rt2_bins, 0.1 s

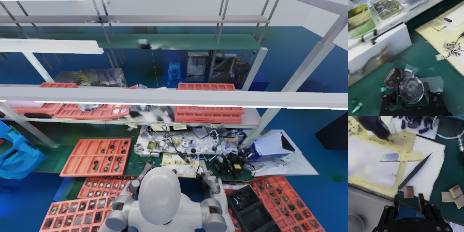R 314 -251 62, 49 20 -85, 37 -93 -1, 35. L 378 203 26, 79 -29 -54, -45 -87 -21, 46. Camera -56 -49 1276, 65 3 -76, 3 -100 -1

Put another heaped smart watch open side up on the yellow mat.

0 128 128 128 128 128 128 127 126 118 134 130 132 121 134
